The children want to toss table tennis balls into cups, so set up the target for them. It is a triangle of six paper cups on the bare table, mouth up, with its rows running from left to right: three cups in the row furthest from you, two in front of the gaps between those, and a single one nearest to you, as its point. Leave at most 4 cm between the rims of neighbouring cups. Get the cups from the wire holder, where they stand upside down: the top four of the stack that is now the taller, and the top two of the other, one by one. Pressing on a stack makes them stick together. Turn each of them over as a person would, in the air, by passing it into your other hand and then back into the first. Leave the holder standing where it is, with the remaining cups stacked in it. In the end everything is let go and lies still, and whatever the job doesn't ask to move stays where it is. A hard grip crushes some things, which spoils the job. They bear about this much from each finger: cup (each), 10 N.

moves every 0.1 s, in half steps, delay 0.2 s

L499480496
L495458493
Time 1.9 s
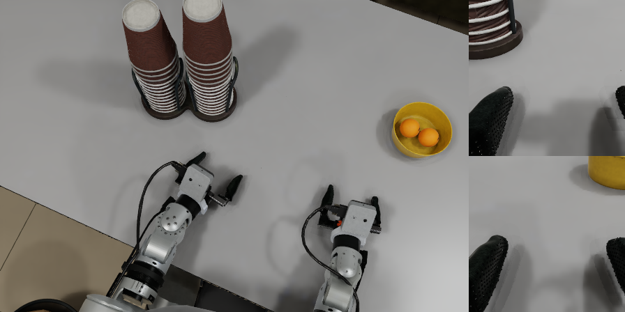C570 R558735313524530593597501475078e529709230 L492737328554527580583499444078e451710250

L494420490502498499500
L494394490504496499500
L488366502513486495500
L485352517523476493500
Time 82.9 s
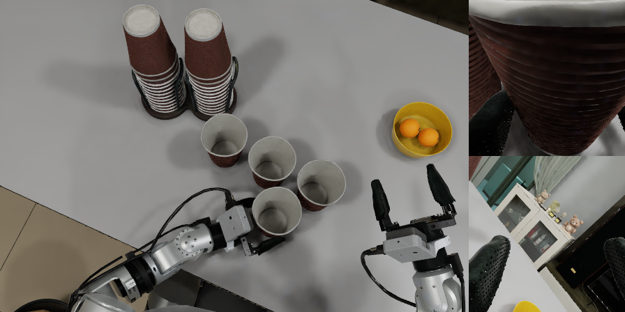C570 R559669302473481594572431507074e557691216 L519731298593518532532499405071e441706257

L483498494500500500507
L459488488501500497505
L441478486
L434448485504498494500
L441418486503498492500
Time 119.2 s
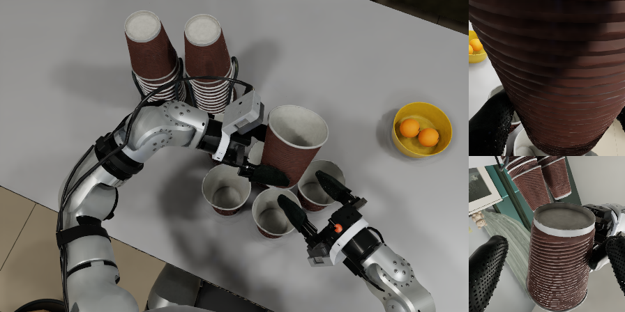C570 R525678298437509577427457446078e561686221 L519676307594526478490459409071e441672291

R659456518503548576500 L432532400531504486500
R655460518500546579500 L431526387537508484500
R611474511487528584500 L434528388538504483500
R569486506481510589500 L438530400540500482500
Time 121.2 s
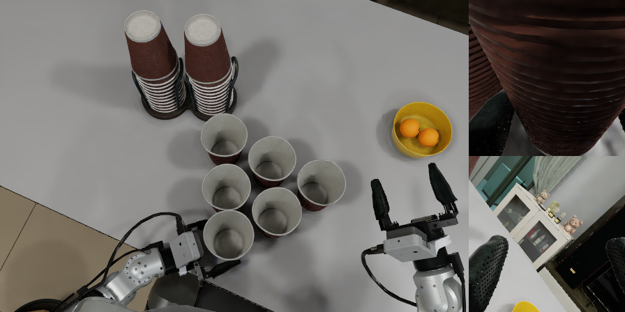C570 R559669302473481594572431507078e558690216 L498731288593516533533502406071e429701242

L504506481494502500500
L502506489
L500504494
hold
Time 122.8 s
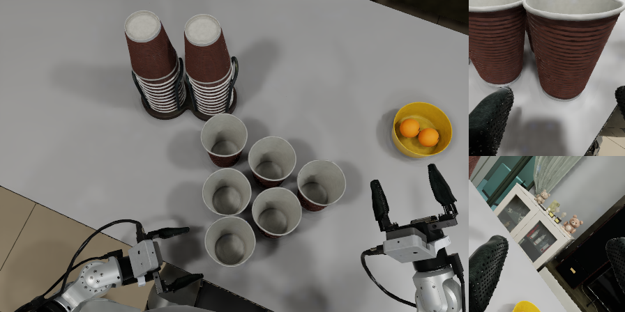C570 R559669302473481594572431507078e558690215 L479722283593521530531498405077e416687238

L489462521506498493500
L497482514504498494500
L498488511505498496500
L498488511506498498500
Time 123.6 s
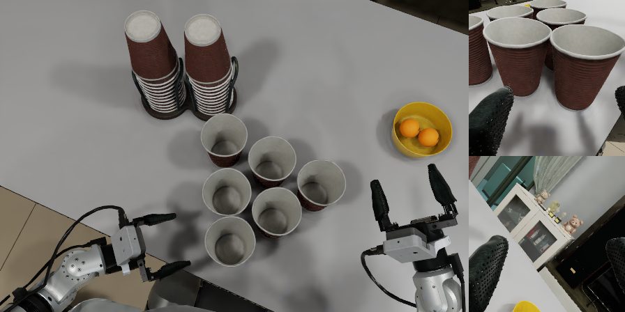C570 R559669302473481594572431507078e558690215 L476715286593518531532499405077e413681239

hold
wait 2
L509514496
L518528491
L533556479
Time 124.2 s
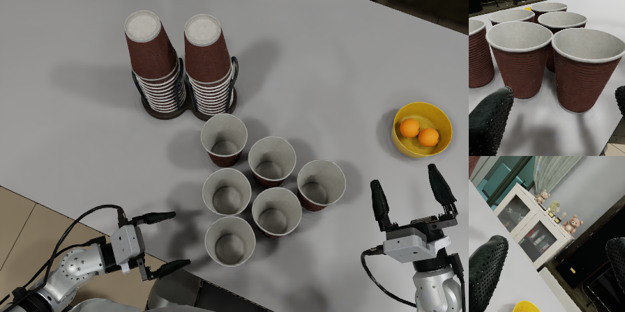C570 R559669302473481594572431507078e558690215 L476715287593517531532499405077e414683239

L540576470
L551578470
L553576471498504505500
L559556486498504505500
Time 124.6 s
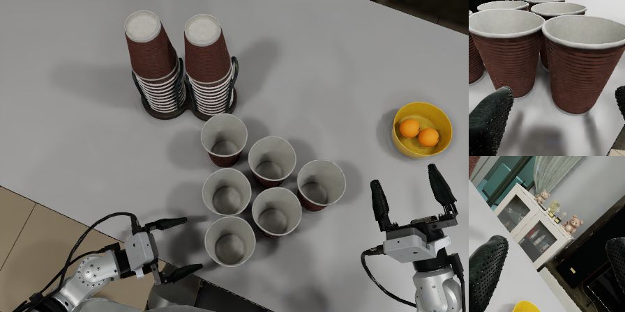C570 R559669302473481594572431507078e558690215 L483724285593515533533499406077e419690238

L562542495497504503500
L558528501497504503500
L552522501497504503500
L540514499497504503500
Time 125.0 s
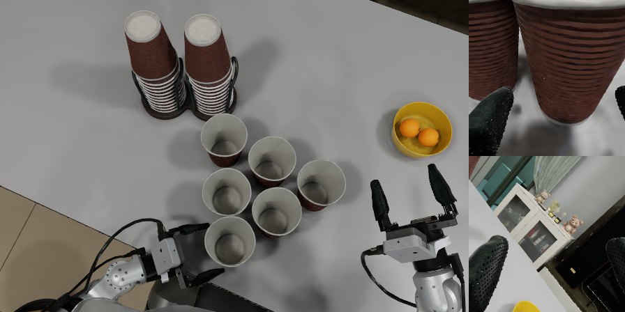C570 R559669302473481594572431507078e558690215 L493730285593515532533500405077e425698240

L534510500
L522508496
L514504492
L508504493
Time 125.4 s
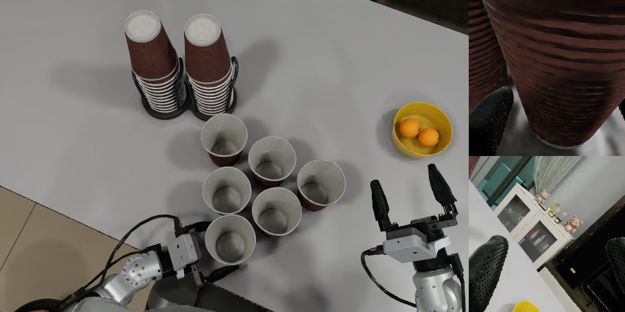C570 R559669302473481594572431507078e558690215 L498732286593517532532499405077e428700242

L508502493
L508502493
L508502493
L506502493
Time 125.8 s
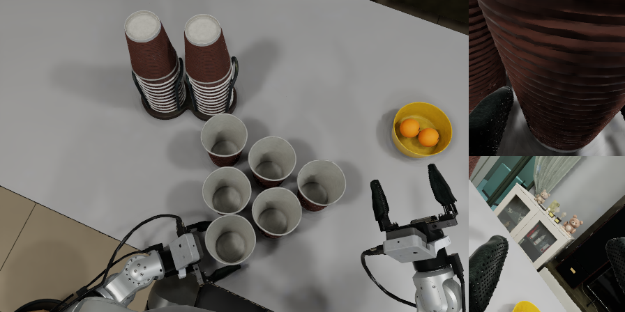C570 R559669302473481594572431507078e558690215 L498732286593517531532499405077e428701242

L503500497
hold
hold
hold
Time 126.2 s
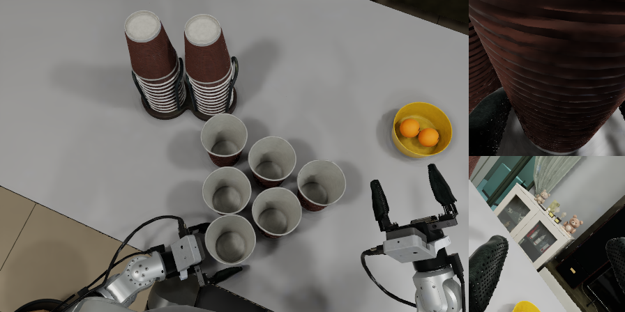C570 R559669302473481594572431507078e558690215 L499732285594517531531499405077e428701242

hold
L502498499500500500495
L502500499500500500495
L500500500500500500495
L500502500500498500495
hold
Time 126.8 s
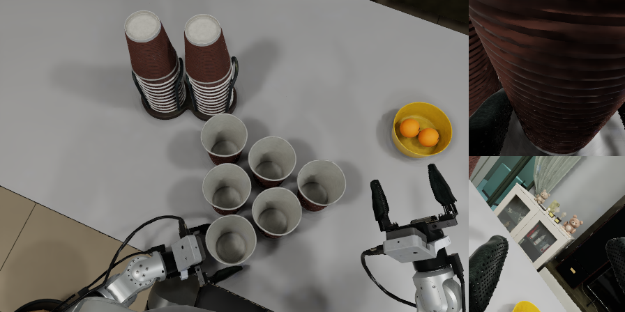C570 R559669302473481594572431507078e558690215 L499732285594517530531499405072e428701242

hold
hold
hold
hold
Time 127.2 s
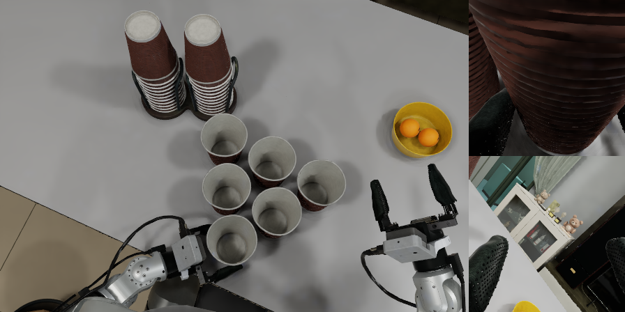C570 R559669302473481594572431507078e558690215 L499732285593517531532499405070e428701242

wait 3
L497494499
L499486498
L499484496
L500484496
L498492494
L498498494
L499506496
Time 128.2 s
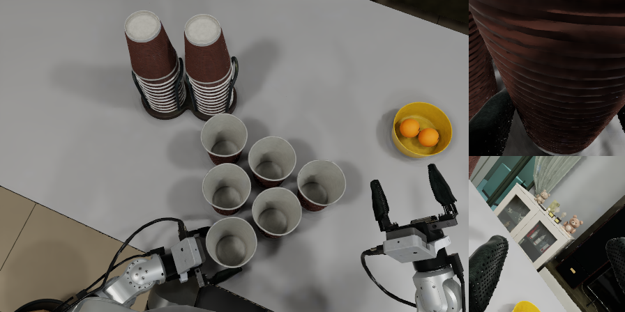C570 R559669302473481594572431507078e558690215 L499731284593518531532498405070e427700241

L499510498
L500508500
hold
hold
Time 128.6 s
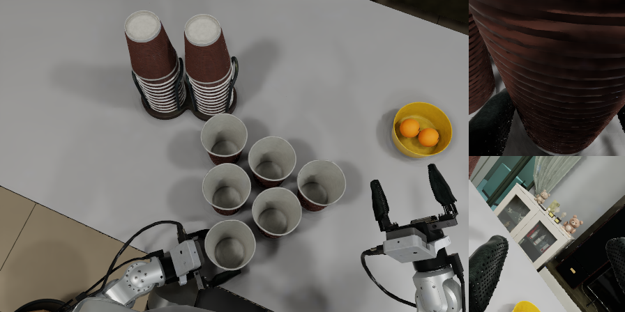C570 R559669302473481594572431507078e558690215 L498732283593517531532499405070e428700240

hold
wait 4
L497500499500500500508
L493500498500500500508
L470494490500500500506
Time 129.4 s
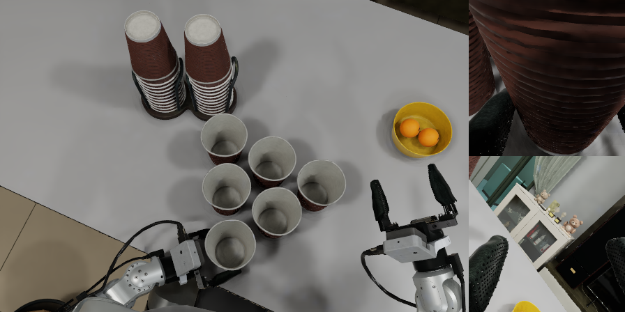C570 R559669302473481594572431507078e558690215 L499732283593517531532499405072e427700240

L449488485
L434476485
L434464491
L437444509502500495500
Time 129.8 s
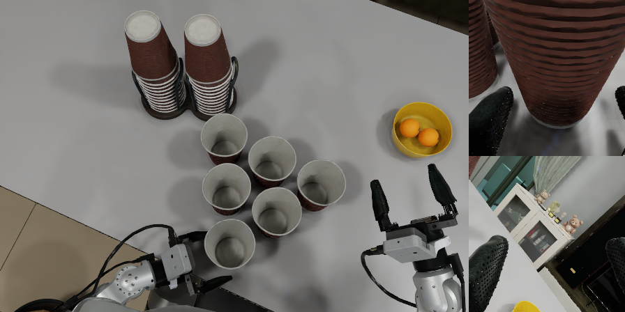C570 R559669302473481594572431507078e558690215 L491732281593520531531499405078e423696239

L442426527502498495500
L447410542502498495500
L450406547502496495500
L467432536502498495500
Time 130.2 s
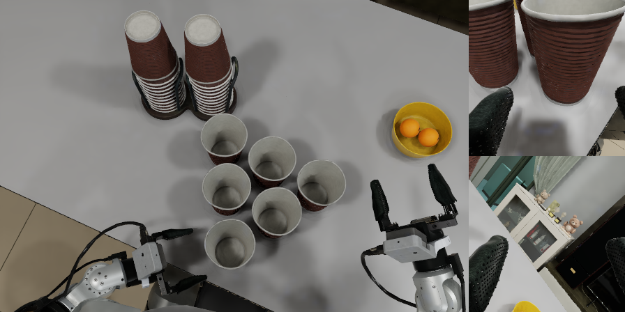C570 R559669302473481594572431507078e558690215 L480723282593520530531499405078e417687238

L485462523502496495500
L496484512
L496492506
L496494506
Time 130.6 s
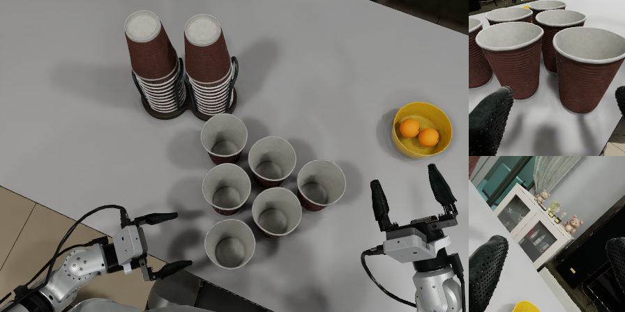C570 R559669302473481594572431507078e558690215 L477715286594518531531499405078e413681240

L495496504
L497496503
L499496503
hold
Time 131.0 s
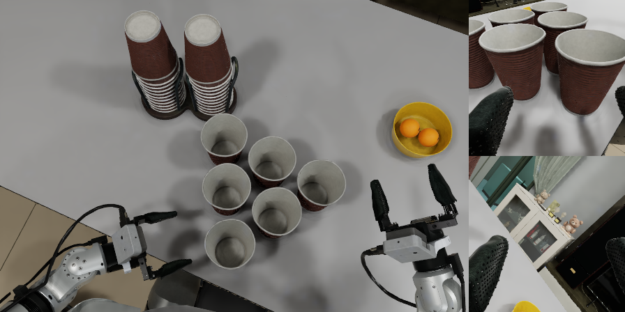C570 R559669302473481594572431507078e558690215 L476715287593518531532499405078e413681240

hold
hold
hold
hold
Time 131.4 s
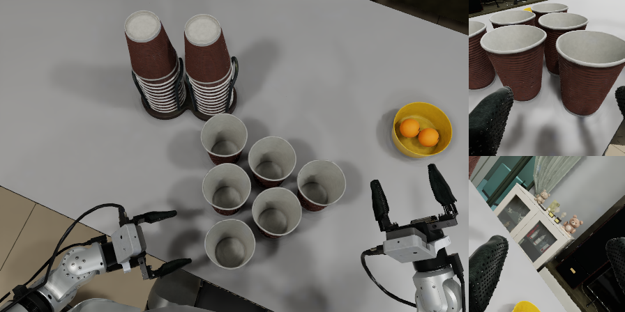C570 R559669302473481594572431507078e558690215 L476714287593517531532499405078e413681240

hold
hold
hold
hold
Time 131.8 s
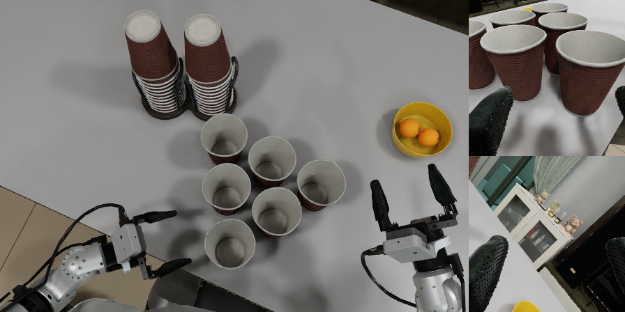C570 R559669302473481594572431507078e558690215 L476714287593517531532499405078e413681240

hold
hold
hold
hold
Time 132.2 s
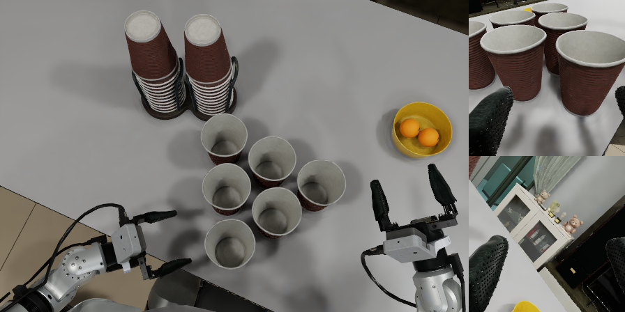C570 R559669302473481594572431507078e558690215 L476714287593517531532499405078e413681240

hold
hold
hold
hold
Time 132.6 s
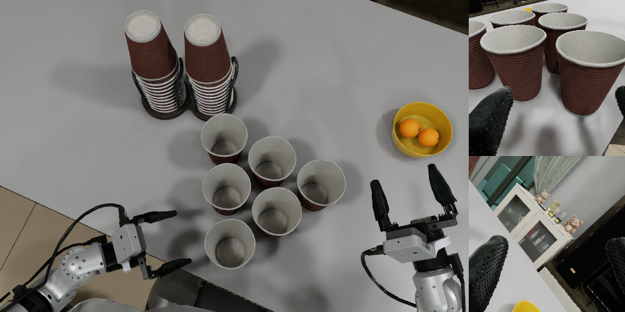C570 R559669302473481594572431507078e558690215 L476714287593517531532499405078e413681240

done
